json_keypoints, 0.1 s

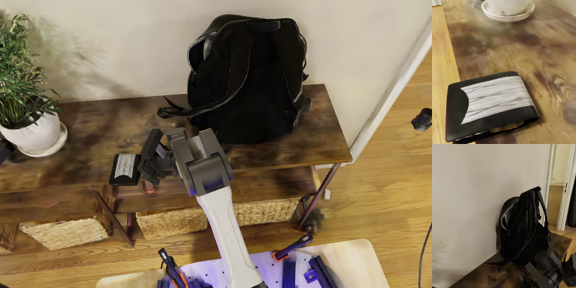R 493 218 20, 38 80 -45, 90 -43 -1, 70. Camera -70 93 999, 54 -9 -84, -16 -99 1
{"arm": {"points": [447.7, 121.8, 74.3, 453.0, 237.9, 20.4, 533.8, 198.9, 19.1]}}

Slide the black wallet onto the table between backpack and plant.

{"arm": {"points": [450.3, 144.4, 73.3, 452.9, 260.6, 19.5, 534.6, 223.6, 18.2]}}
